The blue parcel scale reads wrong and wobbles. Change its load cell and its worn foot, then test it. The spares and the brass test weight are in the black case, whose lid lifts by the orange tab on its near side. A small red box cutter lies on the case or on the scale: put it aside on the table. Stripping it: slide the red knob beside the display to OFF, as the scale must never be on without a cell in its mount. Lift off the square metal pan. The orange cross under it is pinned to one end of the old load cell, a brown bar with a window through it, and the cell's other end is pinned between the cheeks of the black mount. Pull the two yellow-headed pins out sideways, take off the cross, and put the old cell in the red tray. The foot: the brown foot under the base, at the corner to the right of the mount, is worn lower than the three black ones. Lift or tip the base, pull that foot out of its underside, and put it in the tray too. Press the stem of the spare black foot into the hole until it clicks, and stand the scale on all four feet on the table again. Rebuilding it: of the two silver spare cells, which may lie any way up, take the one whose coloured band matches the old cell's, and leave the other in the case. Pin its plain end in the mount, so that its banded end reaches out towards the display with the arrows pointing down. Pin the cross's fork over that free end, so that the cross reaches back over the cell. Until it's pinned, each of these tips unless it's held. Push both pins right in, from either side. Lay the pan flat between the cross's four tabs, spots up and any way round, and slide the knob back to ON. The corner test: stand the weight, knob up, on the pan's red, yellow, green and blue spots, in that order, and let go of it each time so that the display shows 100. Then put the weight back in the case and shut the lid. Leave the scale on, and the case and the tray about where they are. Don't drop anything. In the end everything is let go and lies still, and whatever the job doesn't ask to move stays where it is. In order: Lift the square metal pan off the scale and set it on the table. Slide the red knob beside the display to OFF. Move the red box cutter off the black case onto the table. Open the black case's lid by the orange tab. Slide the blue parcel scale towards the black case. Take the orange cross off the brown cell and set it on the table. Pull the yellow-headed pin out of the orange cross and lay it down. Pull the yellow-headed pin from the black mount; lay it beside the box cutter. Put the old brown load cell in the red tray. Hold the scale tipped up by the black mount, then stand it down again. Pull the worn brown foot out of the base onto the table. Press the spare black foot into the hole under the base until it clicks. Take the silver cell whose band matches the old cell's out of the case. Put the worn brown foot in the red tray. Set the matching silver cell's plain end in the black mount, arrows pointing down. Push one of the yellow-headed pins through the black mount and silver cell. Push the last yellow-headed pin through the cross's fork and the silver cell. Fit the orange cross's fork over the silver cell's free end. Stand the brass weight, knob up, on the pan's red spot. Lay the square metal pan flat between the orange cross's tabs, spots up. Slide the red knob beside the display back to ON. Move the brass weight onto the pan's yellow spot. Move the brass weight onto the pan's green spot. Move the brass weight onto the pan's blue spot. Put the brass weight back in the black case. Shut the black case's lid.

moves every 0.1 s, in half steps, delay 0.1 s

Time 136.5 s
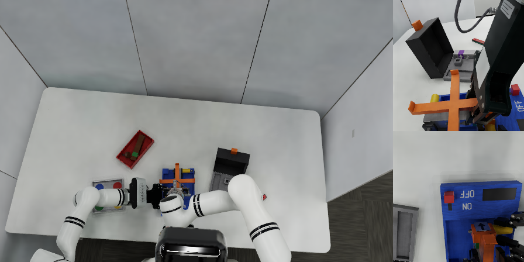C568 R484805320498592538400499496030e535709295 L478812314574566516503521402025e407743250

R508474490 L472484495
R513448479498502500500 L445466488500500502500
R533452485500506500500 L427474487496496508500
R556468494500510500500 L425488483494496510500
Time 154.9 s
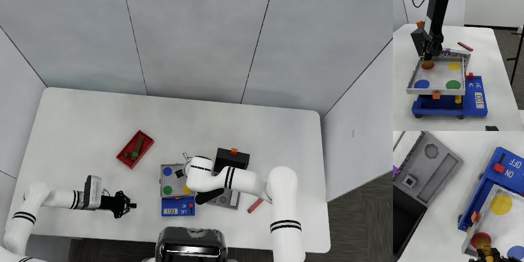C568 R492794335485595528412500452015e555707299 L449796301577564503503500400002e383721251

R500500500500500500493
R499486482
R500472464
R504480456
R504492460
R504500462
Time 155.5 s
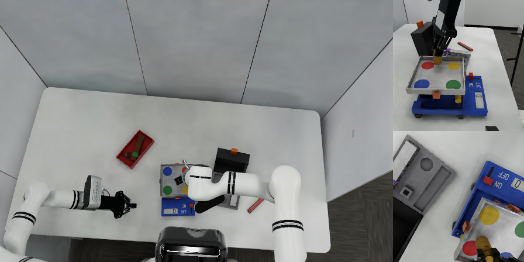C568 R492791327485595527412500452015e556706300 L449796301577564503503500400002e383721251

R503500470
R501500482
R501504486
R501508486
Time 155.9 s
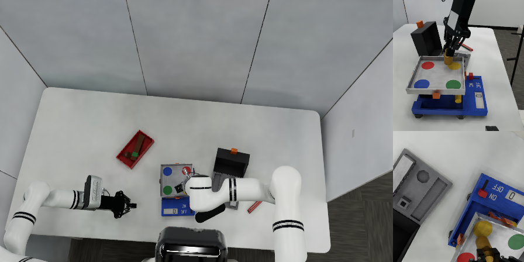C568 R492791321485595528412500452015e557707299 L449796301577564503503500400002e383721251

R499508486
R500506490
R500506490
R500508494
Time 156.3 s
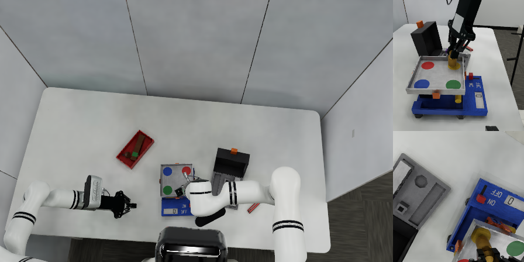C568 R492793319485595528412500452015e557708299 L449796301577564503503500400002e383721251

R498510498
R498510500
R498504500498500500514
R498502500498500500514
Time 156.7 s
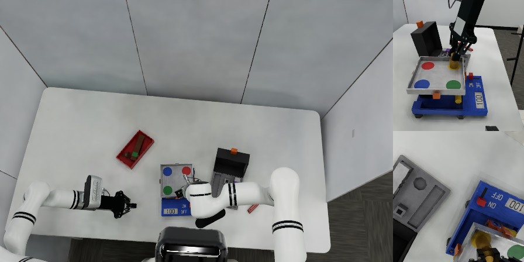C568 R493795318485595527412500452016e557709299 L449796301577564503503500400002e383721251

R498500500500500500510
hold
hold
hold
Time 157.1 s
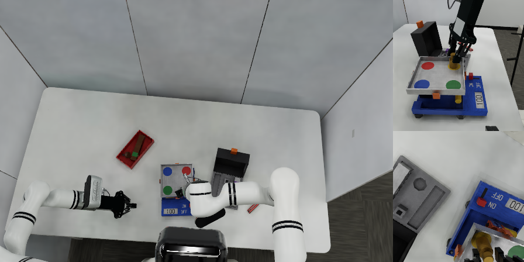C568 R493795318485595527412500452027e557709299 L449796301577564503503500400002e383721251

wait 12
R500500500500500500479
R500500500500500500479
R500500500500500500489
R500500500500500500493
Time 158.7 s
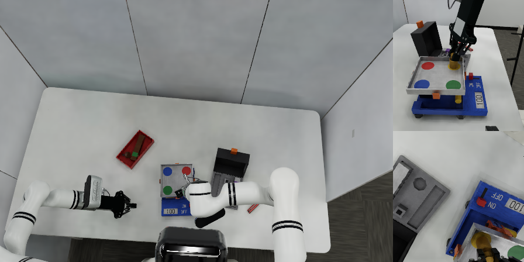C568 R492795318485595527412500452014e556709299 L449796301577564503503500400002e383721251

R500500500500500500493
R500500500500500500493
R482486499
R464472498
R448480496
R452496496
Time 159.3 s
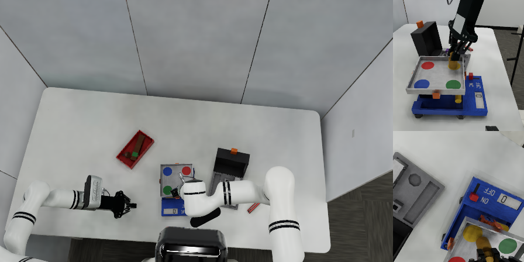C568 R488792318485595527412500452015e552708299 L449796301577564503503500400002e383721251

R456500494
R464500494
R474500495
R480504497
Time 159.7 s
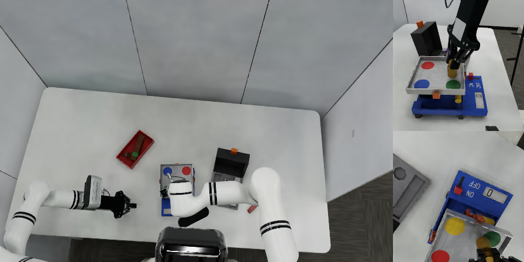C568 R480791318486595527412501452015e544707298 L449796301577564503503500400002e383721251

R482508499
R484508497
R488506499
R490506500
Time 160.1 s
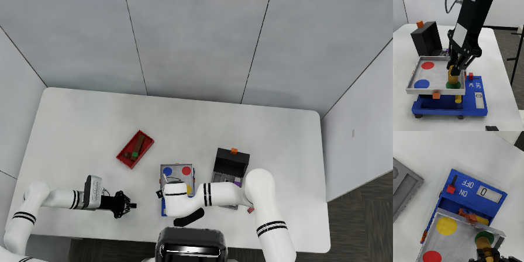C568 R477793317485595527412500452015e541708298 L449796301577564503503500400002e383721251

R494508500
R498512500
R500510500e496492502
R500506500498500500514e496488502
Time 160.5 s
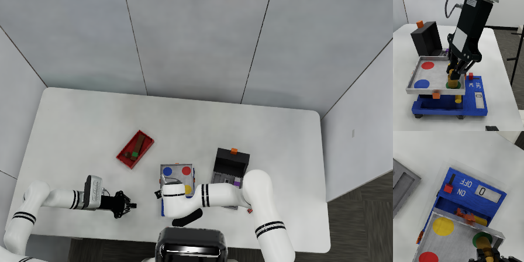C568 R476795317485595527412500452015e540708297 L449796301577564503503500400002e383721251

R500498504500500500514
R502498504500500500510
hold
hold
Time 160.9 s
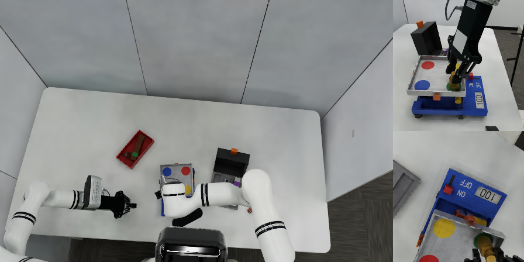C568 R476795317485595527412500452027e540707297 L449796301577564503503500400002e383721251

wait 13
R498500500502500496500
R498500498504500494500
R494500494506498494500
R496500498506500494500
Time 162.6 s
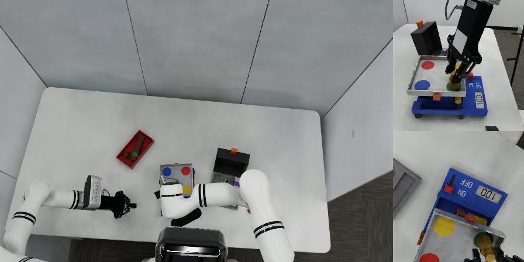C568 R475795317487595528412502452027e538707297 L449796301577564503503500400002e383721251

R498500500504500496480
R500500500502500498480
R502500500502500498489
R502500500502500498493
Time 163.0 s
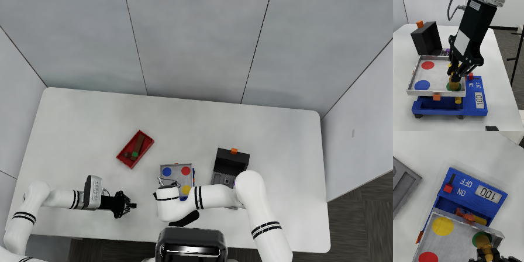C568 R475795317489595530413505452014e536706297 L449796301577564503503500400002e383721251

R502500500500500498493
R500500500500500500493
R499486518
R500472538498500502490
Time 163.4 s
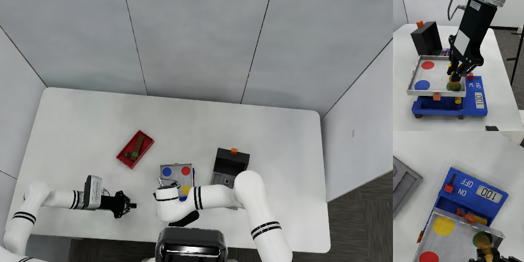C568 R475794317489595530413505451014e536706297 L449796301577564503503500400002e383721251

R498476556498502504490e512476509
R500490556498502506490e510484506
R498496546
R500498536
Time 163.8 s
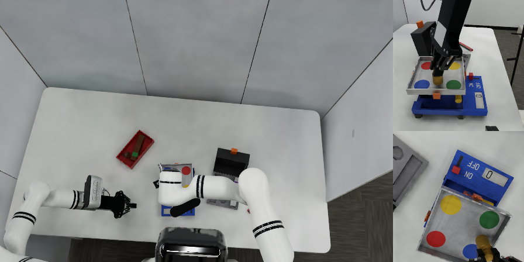C568 R475791327487595528413503451014e537703298 L449796301577564503503500400002e383721251

R497498522498502504490
R495502516
R499506516
R501508514
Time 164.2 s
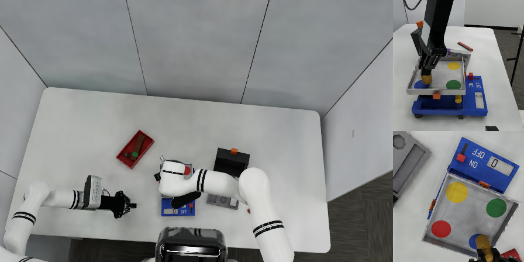C568 R475791332486595528413501452014e537703298 L449796301577564503503500400002e383721251

R496508508
R496506508
R498508504
R498512500
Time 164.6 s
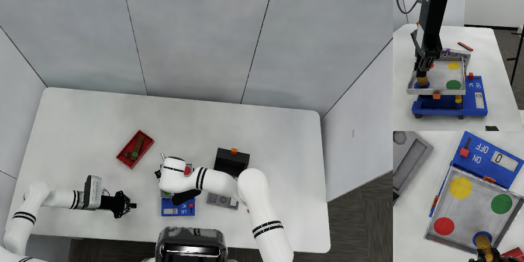C568 R475793334486595528412501452014e537704297 L449796301577564503503500400002e383721251

R498512498
R500506500498500502514
R500502500498500502514
R500500500498500500511e500492502
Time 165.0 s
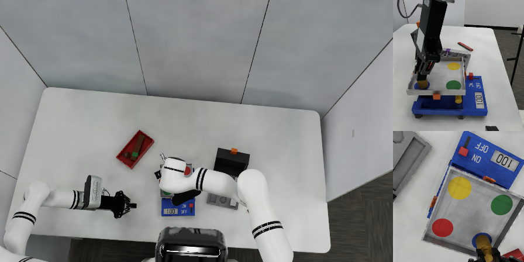C568 R474794334485595527413500451020e536705297 L449796301577564503503500400002e383721251

Re498490502
R498496504
hold
hold
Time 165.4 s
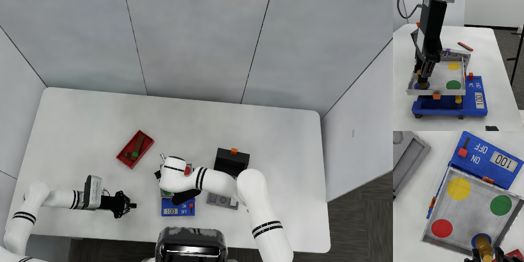C568 R474794334485595527413500451027e536704297 L449796301577564503503500400002e383721251

hold
hold
hold
hold
hold
